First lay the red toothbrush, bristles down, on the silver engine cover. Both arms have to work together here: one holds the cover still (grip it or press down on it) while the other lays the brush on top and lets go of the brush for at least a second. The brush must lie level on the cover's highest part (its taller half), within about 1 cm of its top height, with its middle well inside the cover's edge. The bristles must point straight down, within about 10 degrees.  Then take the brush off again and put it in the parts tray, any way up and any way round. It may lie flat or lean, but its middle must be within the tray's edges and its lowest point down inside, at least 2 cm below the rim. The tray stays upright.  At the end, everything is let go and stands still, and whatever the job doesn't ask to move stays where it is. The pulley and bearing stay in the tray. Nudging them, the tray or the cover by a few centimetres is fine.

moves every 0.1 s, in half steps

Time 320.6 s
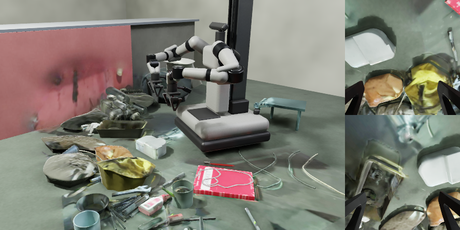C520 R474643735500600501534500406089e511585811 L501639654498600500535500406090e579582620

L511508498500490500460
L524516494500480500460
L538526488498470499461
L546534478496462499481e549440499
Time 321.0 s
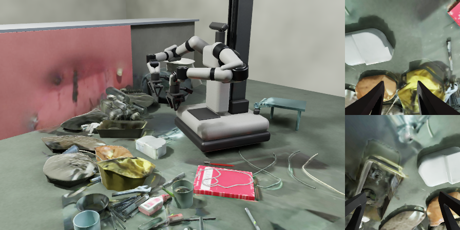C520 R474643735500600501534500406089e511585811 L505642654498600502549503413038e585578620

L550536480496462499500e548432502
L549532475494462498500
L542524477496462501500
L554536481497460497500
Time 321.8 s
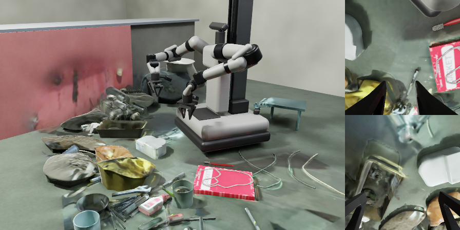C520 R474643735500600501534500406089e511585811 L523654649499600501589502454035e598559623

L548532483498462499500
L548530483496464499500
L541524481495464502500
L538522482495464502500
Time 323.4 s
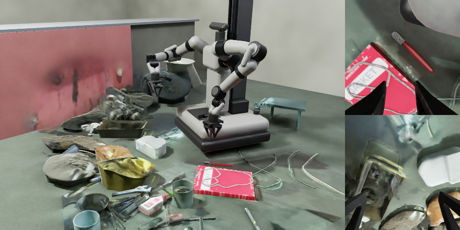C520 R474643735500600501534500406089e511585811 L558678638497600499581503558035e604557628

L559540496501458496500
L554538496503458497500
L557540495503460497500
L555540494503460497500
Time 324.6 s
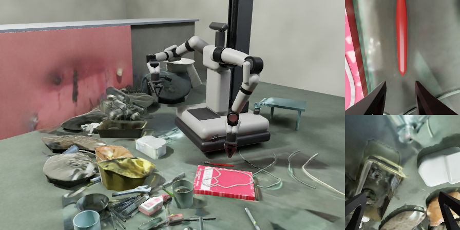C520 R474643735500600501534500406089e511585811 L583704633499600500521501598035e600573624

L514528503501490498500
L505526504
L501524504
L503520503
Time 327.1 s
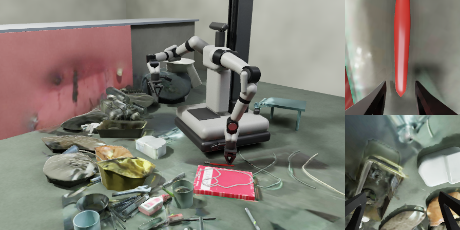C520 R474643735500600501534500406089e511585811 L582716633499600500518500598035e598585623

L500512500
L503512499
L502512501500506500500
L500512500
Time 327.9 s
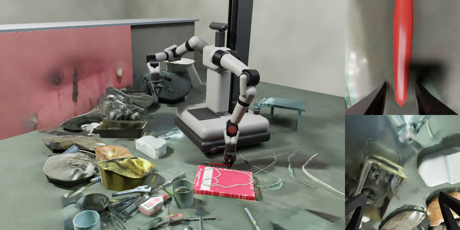C520 R474643735500600501534500406089e511585811 L582719633499600499518501598036e598588624

L500500500500500500500
hold
L499500502
L499498502
L499496502
L499496502
R503500497498502495460 L499496502500502500464
R505498493493502491460 L499496502500502500464
R506498489488504485466 L500498500500502500479
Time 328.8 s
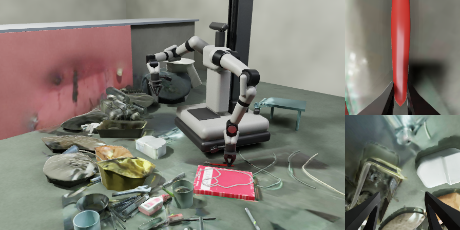C520 R475643735504600498532497405048e511584810 L582719633499600500518501598015e598588624

R509498486485506482487e495472496 L500498500500502500486
R508496484483506481500e496468494 L500498500500502500486
R505490487485504484500 L500498500500502500486
R501488490485506484500 L500470500
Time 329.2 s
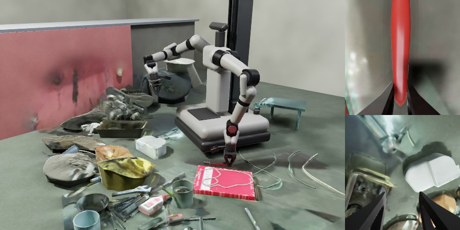C520 R477642732517598487528482406040e510581810 L582718633499600500518500598015e598587624

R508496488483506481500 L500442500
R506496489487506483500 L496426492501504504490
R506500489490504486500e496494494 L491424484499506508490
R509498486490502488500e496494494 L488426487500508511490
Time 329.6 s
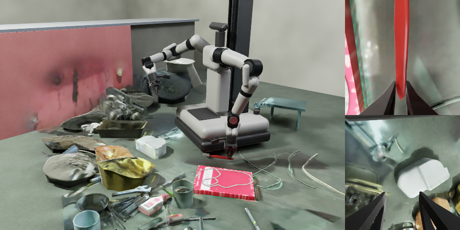C520 R479642730528594478521472406040e510582809 L581705633496600501520500598006e600574624

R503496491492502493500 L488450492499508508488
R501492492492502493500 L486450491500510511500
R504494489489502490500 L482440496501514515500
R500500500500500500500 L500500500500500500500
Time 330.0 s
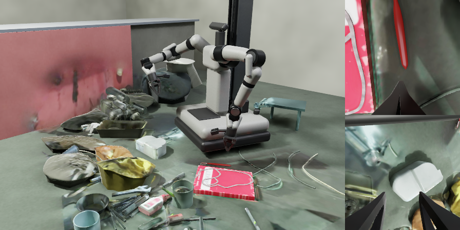C520 R480641729532591474519467408040e509582809 L578695632489599501525502597000e603564625

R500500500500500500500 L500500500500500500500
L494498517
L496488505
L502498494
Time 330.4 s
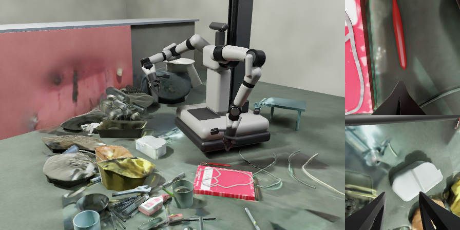C520 R480641729532591474519467408040e509582809 L578695633488599502524501597000e603564625

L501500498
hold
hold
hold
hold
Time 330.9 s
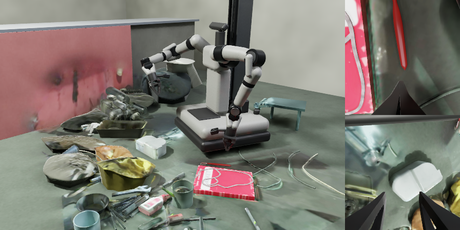C520 R480641729532591474519466408040e509582809 L578695633488599502524501597000e603564625

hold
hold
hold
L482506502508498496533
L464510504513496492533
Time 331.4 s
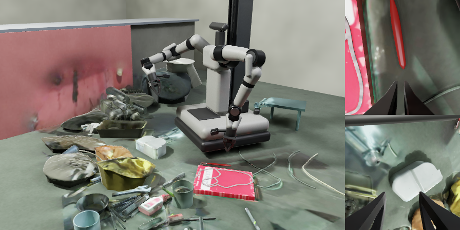C520 R480641729532591474519466408040e509582809 L577696633491599505525497597018e602565625

L437512505518492492525
L426514512525488490506
L449512512518490492500
L449514512516490491500
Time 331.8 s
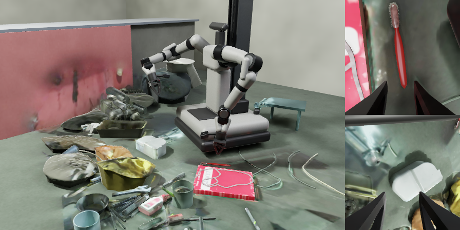C520 R480641729532591474519466408040e509582809 L566698633497599516521485596032e599571623

L443518518524488487500
L442514513519490494500
L448518520517492495500
L464524517516492491500
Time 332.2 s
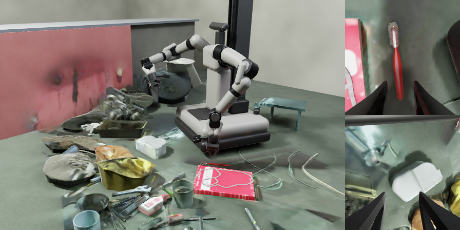C520 R480641729532591474519466408040e509582809 L556702633502596526517474595032e594578622

L457522514513492494500
L464518523512492496500
L481514519510492495500
L488514515508494496500
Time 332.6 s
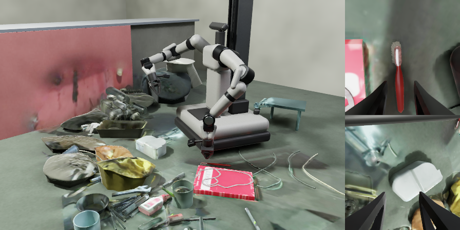C520 R480641729532591474519466408040e509582809 L550705634503595531514469594032e590584622

L491514514505496498500
L491514514504496499500
L492512512
L493512508
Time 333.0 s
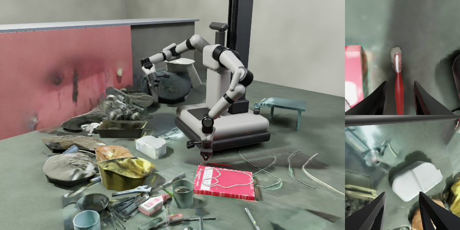C520 R480641729532591474519466408040e509582809 L549708635503595532513468594032e589587622

L493512508
L492512510
L493510508
L495506507
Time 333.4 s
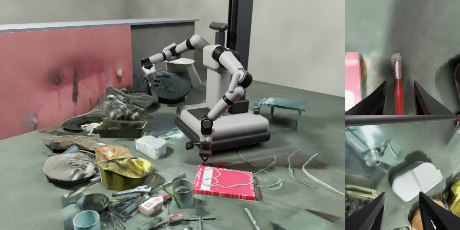C520 R480641729532591474519466408040e509582809 L547709636503595532512467594032e588589622

L498502506
L501500504
L501500504
L501500504
L501500504
L501500504
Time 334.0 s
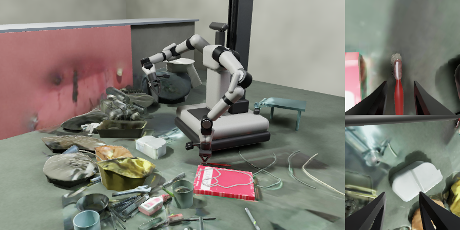C520 R480641729532591474519466408040e509582809 L547710636503595533512467594032e588589622

L499500504
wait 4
L499506502494500500500
L499510502485500501500
L501510504487498502500
L500508513489498502500
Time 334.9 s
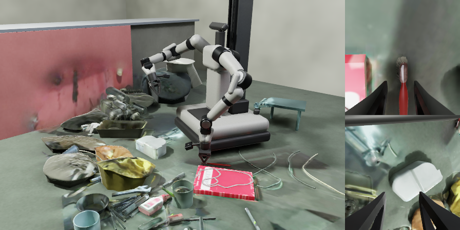C520 R480641729532591474519466408040e509582809 L547711635502597524512476596032e588591623

L503512510485498501500
L502514513483498500500
L499512515485500501500
L502512513485500501500
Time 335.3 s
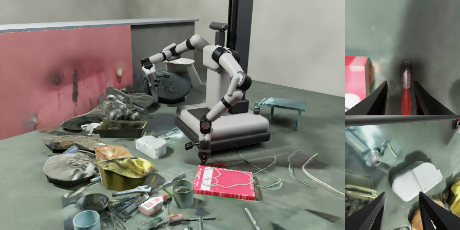C520 R480641729532591474519466408040e509582809 L546713635500599511513489599032e588593623

L503512510485498501500
L504510512489498500500
L504510512
L503510510
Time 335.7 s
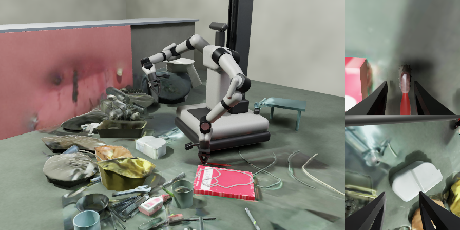C520 R480641729532591474519466408040e509582809 L546715636500600504513496599032e587596624

L502508505
L504510499
L505512498
L503510499
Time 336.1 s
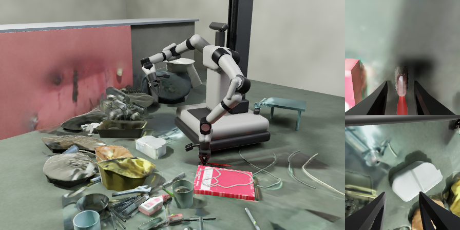C520 R480641729532591474519466408040e509582809 L547717637501600505512495599032e587597625

L498510499
L497512497
L499508496
L499508497
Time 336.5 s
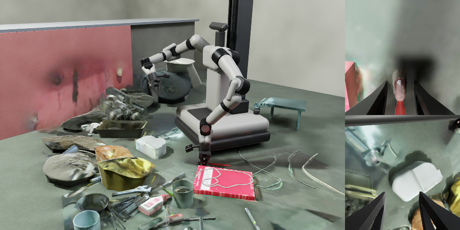C520 R480641729532591473519466408040e509582809 L547719637501600505511495599032e587599625

L498512495
L498510495
L500500500500500500500
L500500500
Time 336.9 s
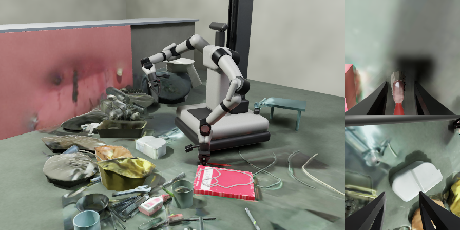C520 R480641729532591473519466408040e509582809 L547719638501600506511494599032e587599625

L503506499
L503504497
hold
hold
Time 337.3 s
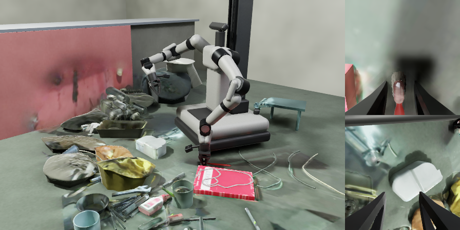C520 R480641729532591473519466408041e509582809 L547719638501600506511494599032e586599625

L500502494493500502467
L501502492488500504467
L499502497492500504482
L498500499497500503484
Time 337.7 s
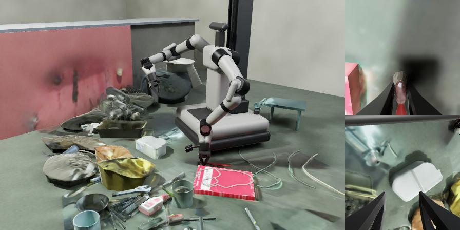C520 R480641729532591473519466408041e509582809 L547719637500600501511499599017e587599625

L500500500499500502484
L500500500499500502484
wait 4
R497506497499498502460 L499492502
R494514494499498504460 L499482502
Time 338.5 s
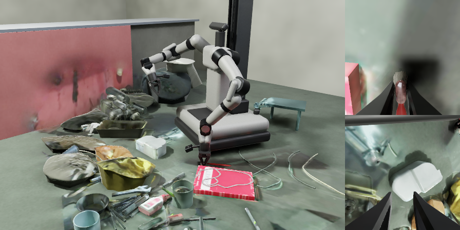C520 R479642729532591474519467408016e509582808 L547719637499600501511499599017e587599625

R491524488500496506474 L498464499
R491528484498494506494 L501452498500502500490
R491526484499494504500 L481440489498512499490
R490522486499494504500 L471436487498518499490
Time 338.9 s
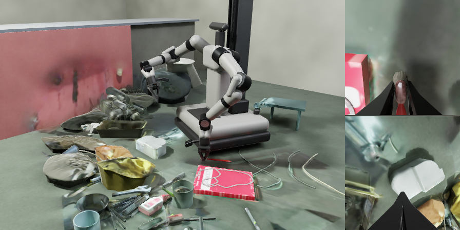C520 R477647726529592474524467409000e508587806 L545710637500600501516499599017e587593623

R492518487498494506500 L457434489499522502490
R490520486498496506500 L455438484497528501490
R492522487499496504500 L454442481497532501490
R493520489499496504500 L457450485499528502490
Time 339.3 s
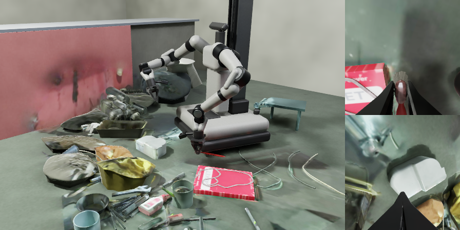C520 R475651725527593475528468410000e507591803 L536699635500600502533498594017e585585622

R492522487498494506500 L455452488497530501490
R488526485498494506500 L452450491497536501490
R494518487 L463464497499524502490
R495518485497496503500 L460470505499526504490
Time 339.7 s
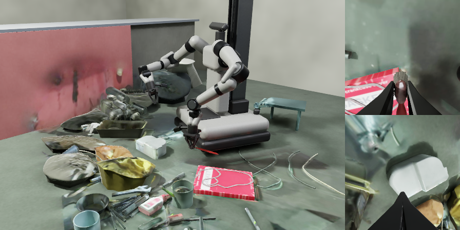C520 R474655723525594476532468411000e506596800 L528691633499600501550499586017e583580622

R488522485497494508500 L462472510497536501490
R490530481498494506500 L457470521500542500490
R494530481498494506500 L446468519499540504490
R490528481498494506500 L453474524499540504490
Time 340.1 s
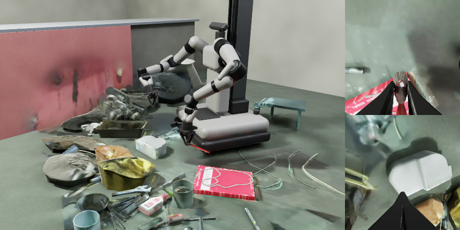C520 R471660720521595477537470412000e505601797 L521686637501600501571499570017e579578623

R490528481496494505500 L457478531499542502490
R490528480496494505500 L458480534499542502490
R492528480498494506500 L456482533499542504490
R492530480498494506500 L461486533499540502490
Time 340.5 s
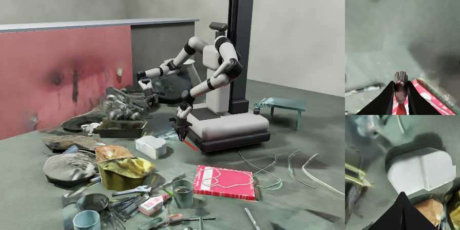C520 R469666718518596477542471414000e505606792 L514683644501600502588498547017e575576624

R492530480496494505500 L465490532499540502490
R492530480496496505500e500518477 L465490532497540503490
R494530481498496506500e499514478 L467492533497540501490
R493528485501494504500 L466494535499540502490
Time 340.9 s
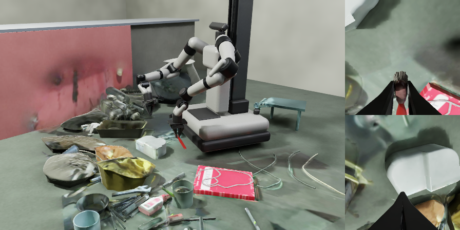C520 R466673715514596477546473416000e505611788 L508682652501600502598499522017e570576626

R493526478497494503500 L464494534499540502490
R492528480496496505500 L470496536497540501490
R497532480497494503500 L469496538497542501490
R499534480497494503500e502518475 L469498538497542501490
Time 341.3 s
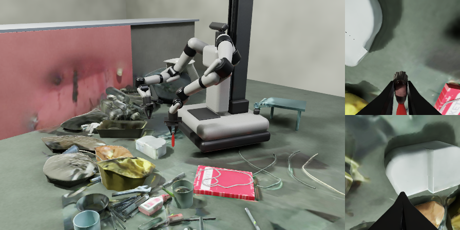C520 R464678713512596476551474418000e506617782 L502682660501600502600499494017e564576628

R497530480497496503500e501512479 L469500538497540501490
R495528483499496504500 L471500539497540501490
R494526481498496506500 L471500539497542501490
R501532479 L472502537497542501490
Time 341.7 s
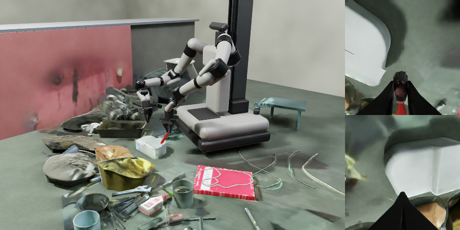C520 R462684711509597477554476419000e507620777 L496682668501600502594500467017e558578631

R506534479497496501500e502506484 L472502537497540501490
R503530480e494490494 L471504539497540501490
R495528490 L469506538497540501490
R484526497 L469510538497540501490e470524519
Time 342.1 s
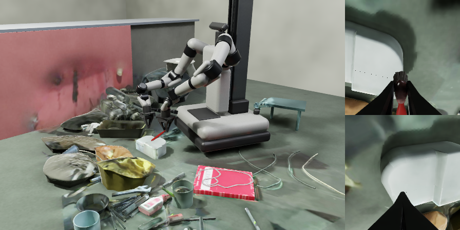C520 R463692709509597477555476420000e507621774 L491683676501600502582500443017e552581635

R500528483 L467510539499540502490e469526521
R505526480e487480495 L472524537499536502490
R505524485e484474498 L483534530498530499490
R492512497 L487534525500524500490
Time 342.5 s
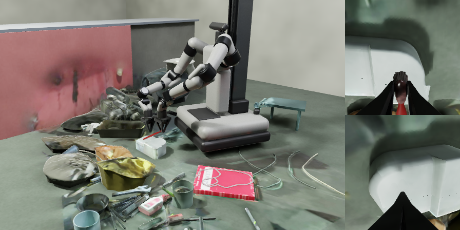C520 R465697705511596476556474421000e506619772 L486688683502600501567499426017e546585639

R482502504 L488516515499514502490
R494504498 L492516504499506504490
R498506495 L494520498
R499508497e491486501 L499524497
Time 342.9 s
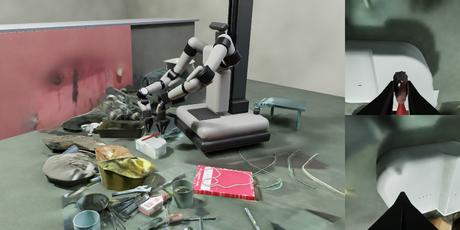C520 R464699706509597476555475420000e506618772 L485692684501600500564499423017e544588641

R501504492e491482501 L500518500
R495498496 L497514501
R490498503 L497514497
R496502501 L497514497
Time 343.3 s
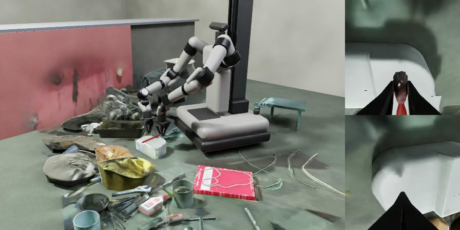C520 R464699705510597476556475421000e505617771 L485695684502600500564499423017e544590642

R496504501 L496514499
R498504499 L496510499
L498504499
Re495492502
